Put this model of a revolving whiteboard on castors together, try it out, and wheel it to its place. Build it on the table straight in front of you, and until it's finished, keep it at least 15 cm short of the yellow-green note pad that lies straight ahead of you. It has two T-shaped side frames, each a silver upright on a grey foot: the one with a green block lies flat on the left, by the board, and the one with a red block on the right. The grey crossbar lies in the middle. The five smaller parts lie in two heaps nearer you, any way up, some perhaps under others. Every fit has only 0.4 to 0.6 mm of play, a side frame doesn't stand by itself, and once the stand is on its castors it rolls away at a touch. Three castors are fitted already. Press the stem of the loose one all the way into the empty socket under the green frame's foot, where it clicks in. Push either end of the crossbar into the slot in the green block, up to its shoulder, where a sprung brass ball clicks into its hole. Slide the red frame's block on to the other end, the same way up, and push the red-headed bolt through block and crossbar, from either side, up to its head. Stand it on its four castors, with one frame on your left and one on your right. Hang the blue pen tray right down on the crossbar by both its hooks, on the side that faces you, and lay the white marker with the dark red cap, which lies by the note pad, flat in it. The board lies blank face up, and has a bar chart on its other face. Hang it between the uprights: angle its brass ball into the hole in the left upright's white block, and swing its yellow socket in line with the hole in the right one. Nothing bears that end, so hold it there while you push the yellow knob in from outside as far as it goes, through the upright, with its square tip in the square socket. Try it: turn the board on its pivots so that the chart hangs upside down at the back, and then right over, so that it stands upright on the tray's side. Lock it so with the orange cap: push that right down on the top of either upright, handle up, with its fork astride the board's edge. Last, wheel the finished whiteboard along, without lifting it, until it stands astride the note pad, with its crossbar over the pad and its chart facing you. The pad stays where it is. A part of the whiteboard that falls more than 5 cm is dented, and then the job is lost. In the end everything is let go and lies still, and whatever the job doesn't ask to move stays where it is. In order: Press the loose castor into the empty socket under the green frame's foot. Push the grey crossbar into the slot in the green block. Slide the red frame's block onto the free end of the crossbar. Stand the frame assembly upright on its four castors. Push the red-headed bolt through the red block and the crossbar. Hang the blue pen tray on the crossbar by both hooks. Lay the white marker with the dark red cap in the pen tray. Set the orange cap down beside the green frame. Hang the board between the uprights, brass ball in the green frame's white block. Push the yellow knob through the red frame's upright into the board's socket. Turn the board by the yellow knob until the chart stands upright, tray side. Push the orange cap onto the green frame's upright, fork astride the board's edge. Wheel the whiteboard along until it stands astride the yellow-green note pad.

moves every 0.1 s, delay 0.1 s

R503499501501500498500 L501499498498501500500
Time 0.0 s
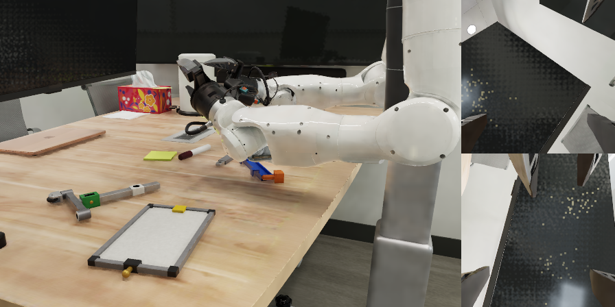C516 R479518506415475453538410478080e612524525 L471515479442460571518579559080e575529392

R505497503503500496500 L502498497495502501500
R512493508507499493500 L503494491490504502500
R518491511509499489500 L504492487486506503500
R526486515513499485500 L506488481480508505500
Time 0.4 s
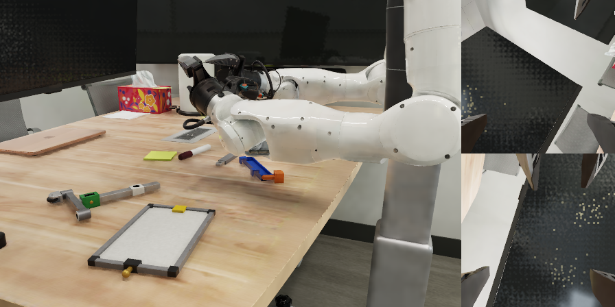C516 R482515509414489451528409471080e617522530 L472513477448470580520587546080e573527384

R532485516516499481500 L508487479475510505500
R536481519519498480500 L509483476474510506500
R537481518520497479500 L509483476473511506500
R536479520520498479500 L509484476473511506500
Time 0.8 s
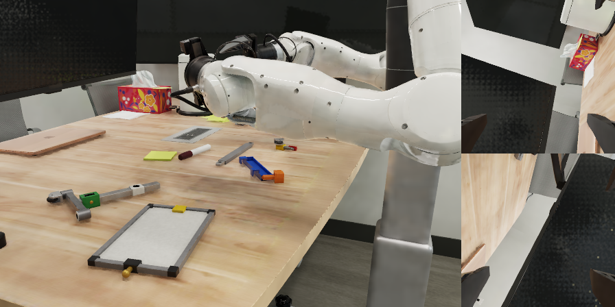C516 R496510516418528451501413450080e625511542 L476509468463501593519598507080e566518366

R534477521520498480500e511435552 L508483476473511506500
R534477522521498480500e508423551 L508483477473512506500
R535478527523498479500 L508482476473512507500
R534474527522498480500 L507482476473511507500
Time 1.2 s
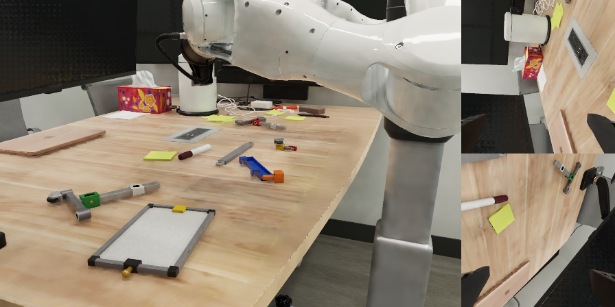C516 R512503523435565460477433429080e627489558 L480503457478536591510593465080e554499350

R532470527522499481500 L507482476472511507500
R530467526521499482500 L507483476472512507500
R527464524520498483500 L506484476473512506500
R525465521518498484500e494422507 L504484474473511506500
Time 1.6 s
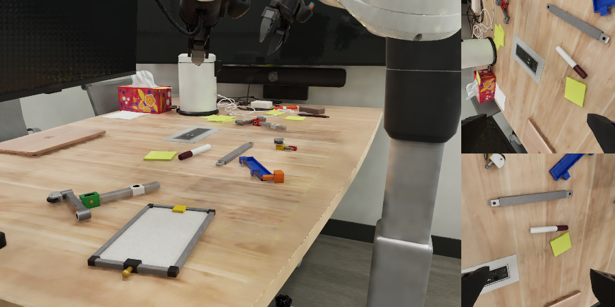C516 R526498531462590478464464414080e622471564 L484498447489569572495572431080e541478344

R530462527521499483500e505397497 L504481474473511507500
R534461531521501482500e511388488 L504477479475512507500
R538459536523502480500e515380478 L505477481475512507500
R537460539522504482500e517390475 L504479479475511507500
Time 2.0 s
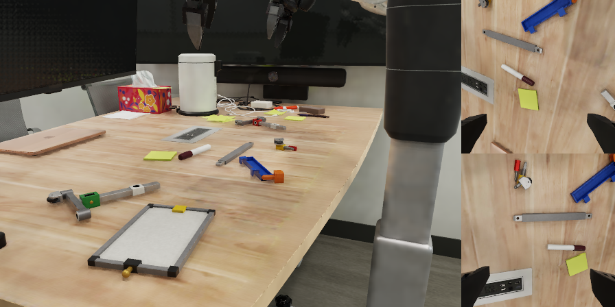C516 R530495530476596486466478408080e618454565 L487492438493589544477542412080e531468349

R536460543521506485500e521399472 L505480469469511507500e504399503
R531462543517508489500e525415472 L504479462467511507500e513391506
R524466539514509494500e526432474 L502477454465510508500e521387510
R515470530510508499500e523450478 L498477450468506508500e527397508
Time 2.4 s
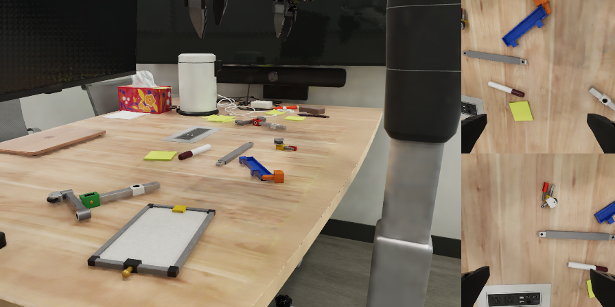C516 R538491536491600499463496407080e619436561 L491490440496596529462525411080e528451352

R506476518506504502500e516469484 L494478446472502508500e531410505
R499485506503501503500 L491480450479497508500e531432501
R499495501 L491484461487495506500e526457498
L494489481495497503500e514482498
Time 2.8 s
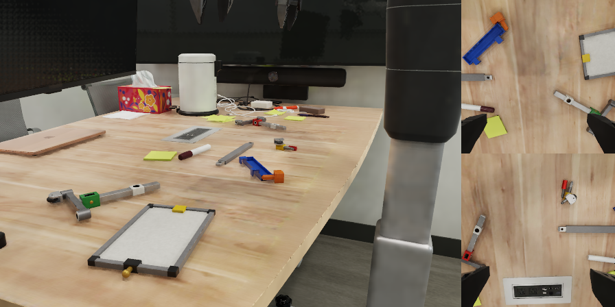C516 R539485541488599505460500408080e624426557 L490486427489599506460501409080e532433354

L498497496
hold
hold
hold
R499508497499503499468 L496506500500497502460
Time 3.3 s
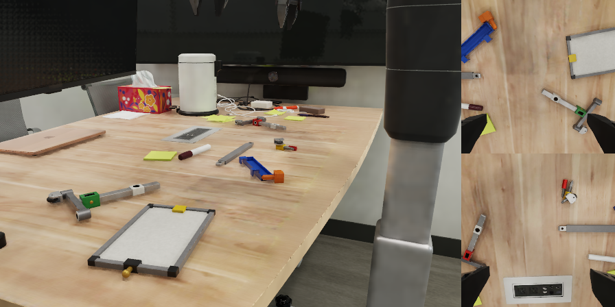C516 R539485541489599505460500408080e623426557 L490485426489599505460500408080e534430353

R499516494499506499468 L492513500500495503460
R499536488498513497482 L486529501499489504469
R498550482497519495500e479488495 L479540500499484506488e493497508
R500560479496521493500e470487494 L477549500499482507500e490495512
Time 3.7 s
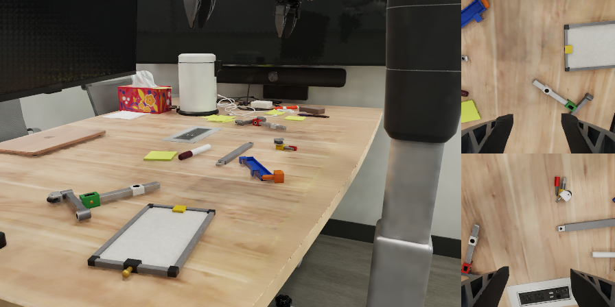C516 R538498536491600502442497419049e618425557 L482495427480598503476498403036e531431355

R499559481498522494500 L474551498498481508500
R500562479497522493500 L475554499498481508500
R501564478496522492500 L474554499498480508500
R501564478496522492500 L474554498498480507500
